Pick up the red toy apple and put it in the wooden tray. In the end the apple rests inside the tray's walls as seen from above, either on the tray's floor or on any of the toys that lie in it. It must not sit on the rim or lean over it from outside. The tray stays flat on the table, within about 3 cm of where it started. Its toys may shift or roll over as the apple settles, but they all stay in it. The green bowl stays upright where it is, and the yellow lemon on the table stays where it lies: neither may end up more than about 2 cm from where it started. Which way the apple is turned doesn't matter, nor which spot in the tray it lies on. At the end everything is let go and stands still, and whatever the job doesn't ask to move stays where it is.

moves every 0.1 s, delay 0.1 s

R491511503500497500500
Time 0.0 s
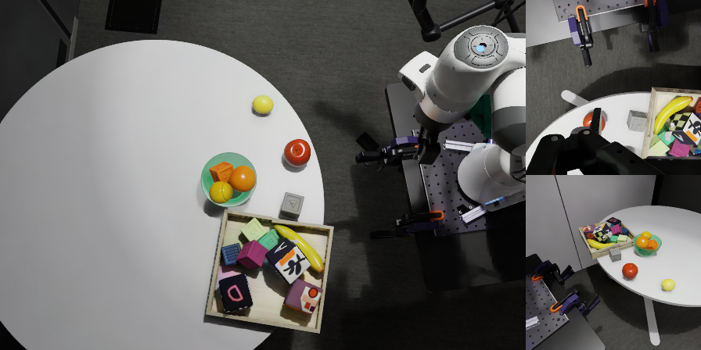C577 R577760330502600492493492401089e696700333

R483521507501495500500
R474531510501492500500
R470538513501490500500
R468540514501489500500
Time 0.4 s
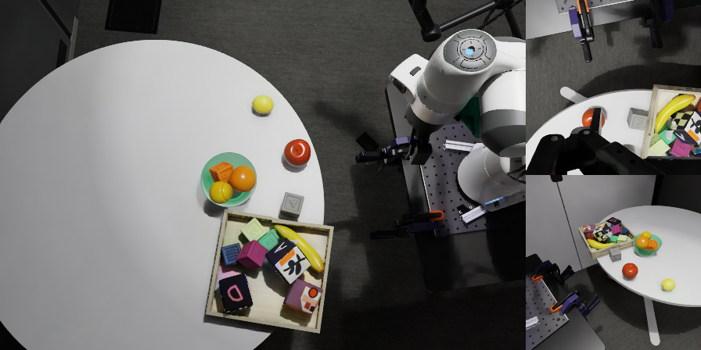C577 R573766331501600492496492400089e693698333

R475531512501490500500
R475530512502490500500
R474530512502489500500
R471534513502489501500
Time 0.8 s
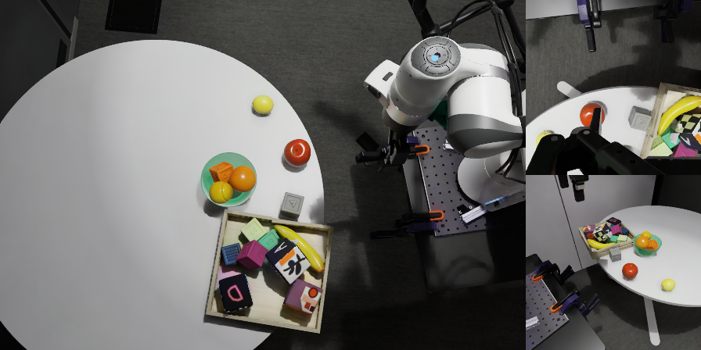C577 R565776334502600493504493400089e683692334

R476528510501491500500
R476530511501490500500
R474531512502489500500
R470534513502488501500
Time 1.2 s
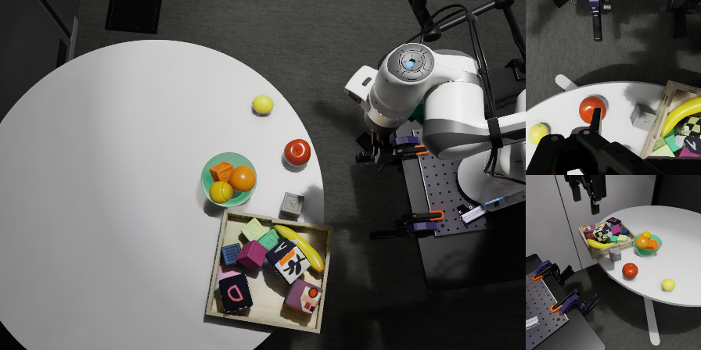C577 R559785337502600494512494401089e674688335

R476528511502491501500
R475530511502491500500
R473531512502490500500
R470534513502488501500
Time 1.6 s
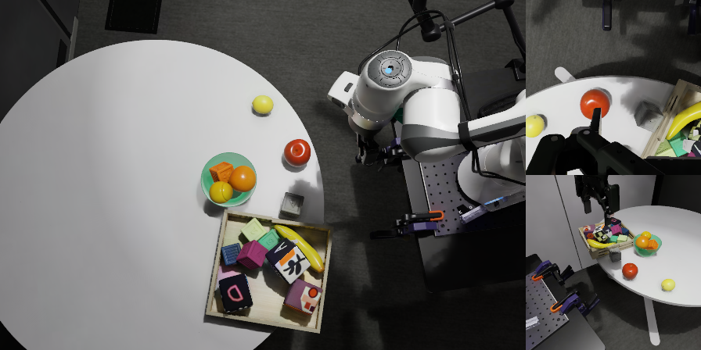C577 R552795339501600495520495402089e663686335

R474527512502490500500
R473530512502490500500
R471531512502490500500
R468535513501489500500
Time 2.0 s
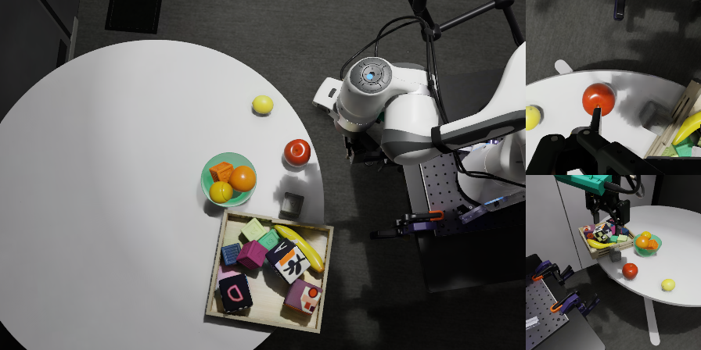C577 R546804342501600497528497404089e652684335

R473528510501491500500
R472531510501491500500
R471533508500491501500
R469537508500490501500
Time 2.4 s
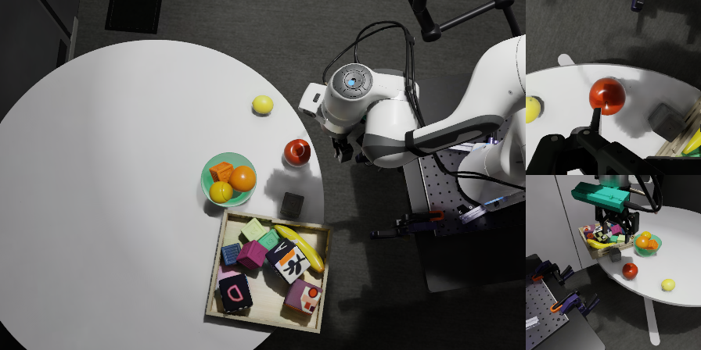C577 R540814345501600499536499407089e639685334

R474530507500492500500
R474533508500491500500
R472535508500490501500
R472538508500490501500
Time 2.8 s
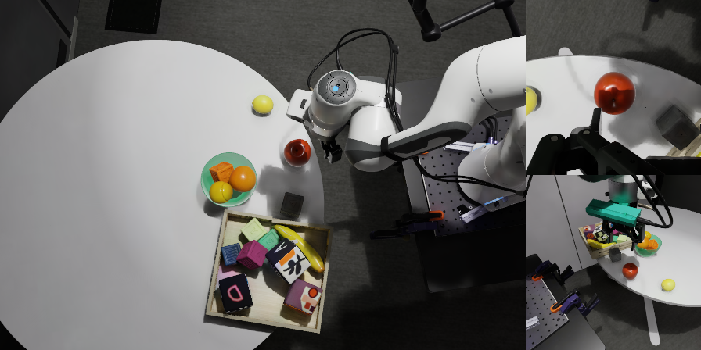C577 R534824347501600500543500410089e626687332

R476533508500492501500
R478531507500494500500
R481527505500496501500
R482523503499497501500
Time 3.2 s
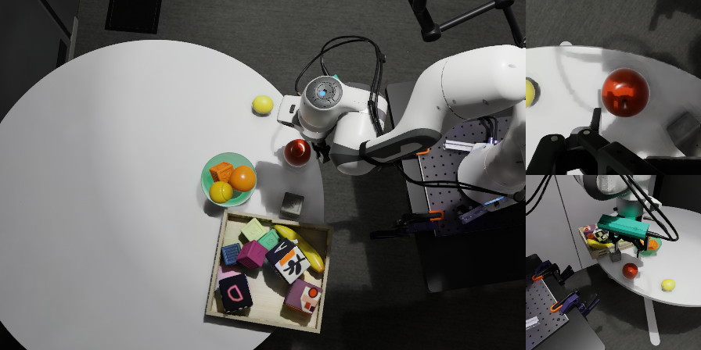C577 R529834349501600501549500413089e615691331

R485519502
R486516501
R487512502
R488510502
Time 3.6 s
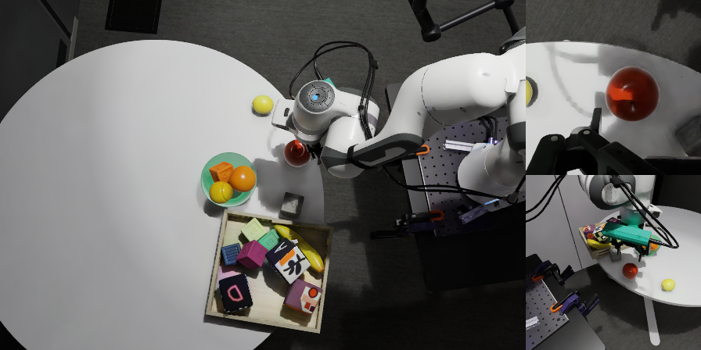C577 R527840350501600501550500414089e609694330

R489509502
R490509501
R490509501
R491507501
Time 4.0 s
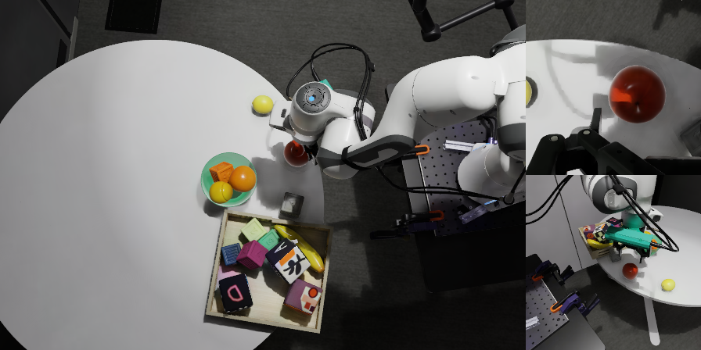C577 R525843350501600501550500414089e606696330

R492504501
R493502500
R493500500
R494499500
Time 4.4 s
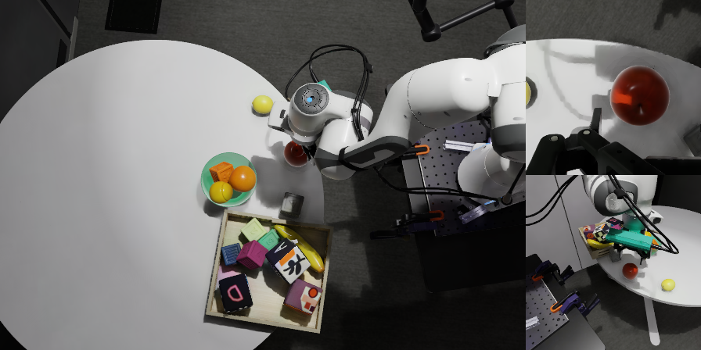C577 R525845351501600501551500414089e604697330

R495499500
R497500500
hold
hold
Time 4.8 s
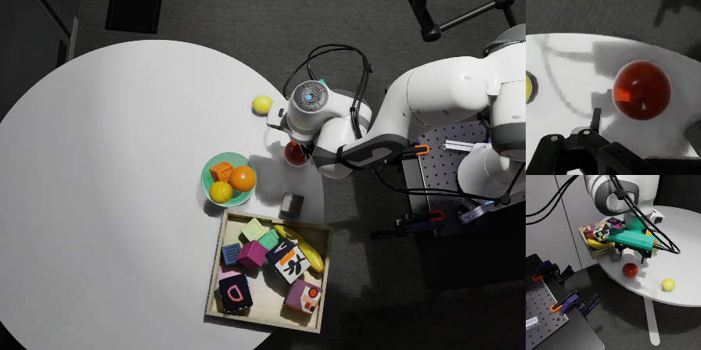C577 R523844351500600500551500414089e604697330

hold
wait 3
R499514500
R498528499
R499532499
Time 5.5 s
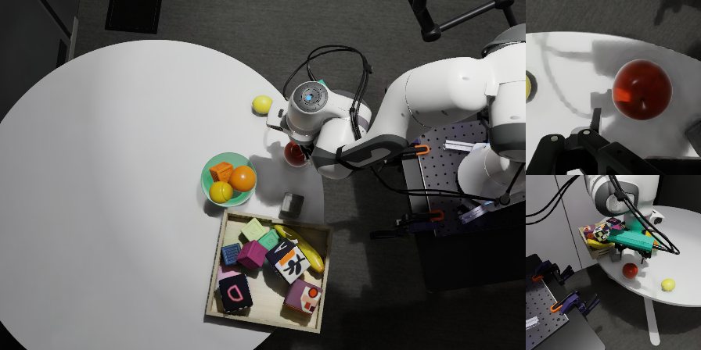C577 R523845350500600500551500414089e602698330

R499536500
R498533501
R497528501
R497523501
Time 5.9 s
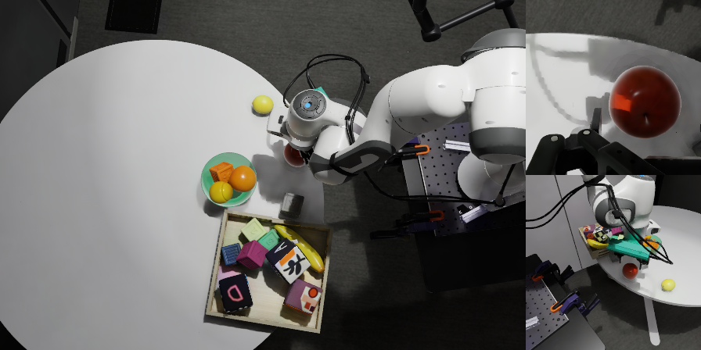C577 R524855350500600500551500414089e596702330

R497518501
R498513501
R498510501
R498509500
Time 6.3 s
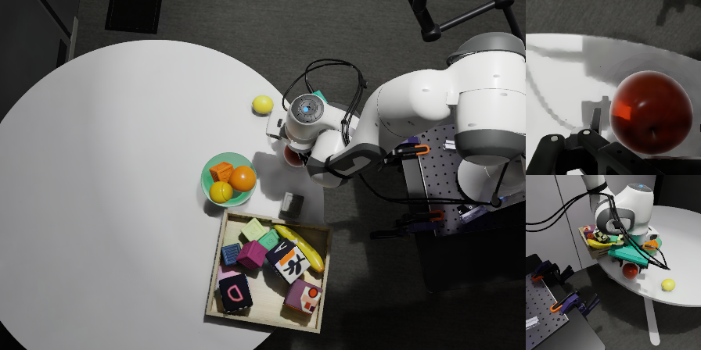C577 R523861350500600500551500414089e592706331

R498509500
R499510500
R499509500
R499507500
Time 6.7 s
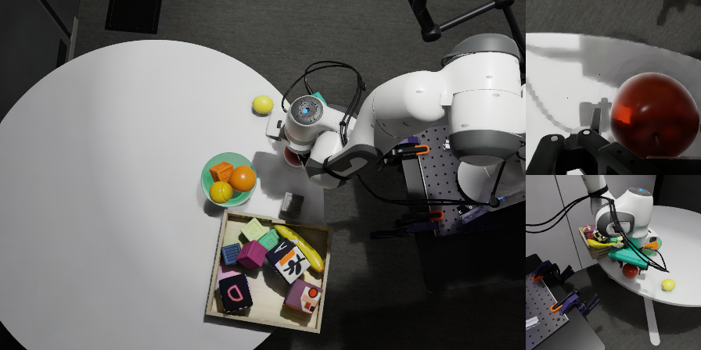C577 R523864350500600500551500414089e590708331

R499504500
hold
hold
hold
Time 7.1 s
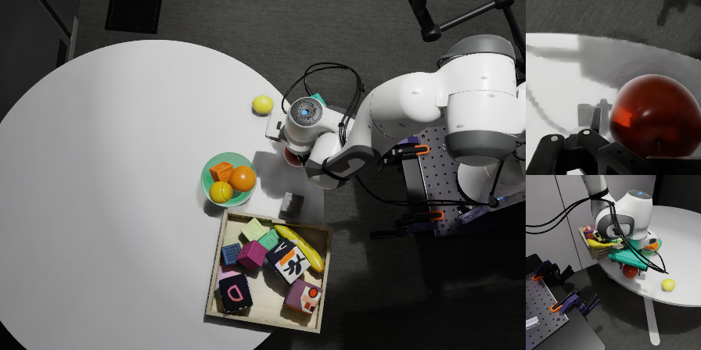C577 R523865350500600500551500414089e589709331

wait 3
R500499500500499500460
R501499500500499500460
R501499500500500500460
R501499500500500500460
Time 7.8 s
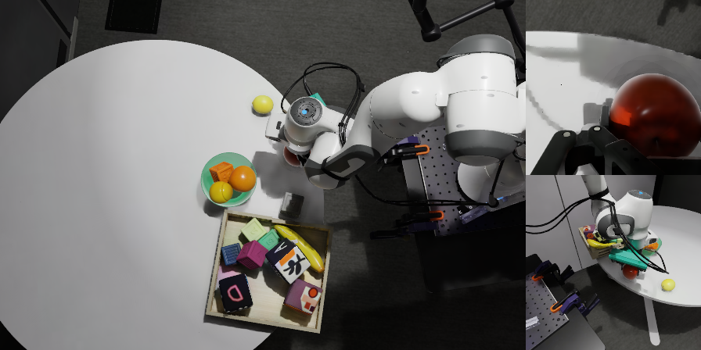C577 R523865350500600500552500414075e589709331

R501500500500500500460
R502500500500500500460
R502500500500500500460
hold
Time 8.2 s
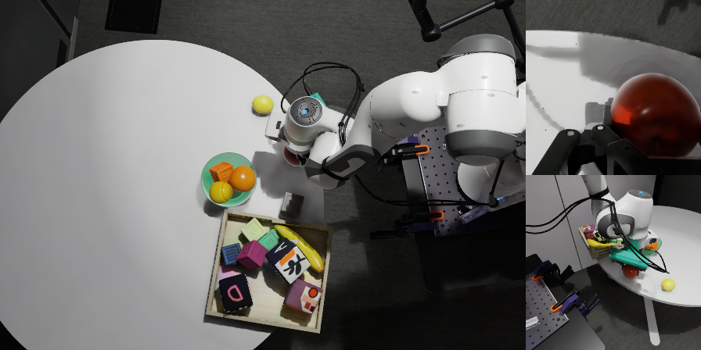C577 R522865350500600500552500414072e590708331

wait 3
R502493500
R501486499
R501472495
R500458491
R499443477
R500433464
R500434448
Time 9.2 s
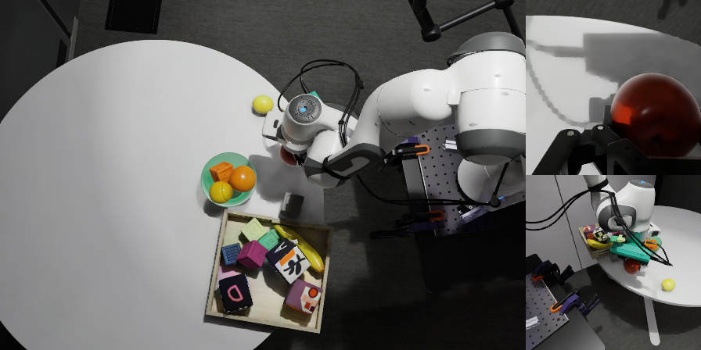C577 R519857347498600499553500415072e594705330

R500439438501502497490
R502452441502502497490
R503464449502502497490
R502472458503502497490
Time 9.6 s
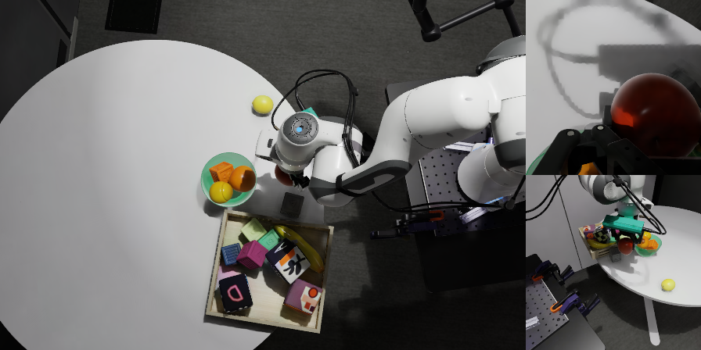C577 R516841329498600498554499416072e603697325

R502481474503503497490
R499482474503503498490
R497482470503503498490
R496480463503503498490
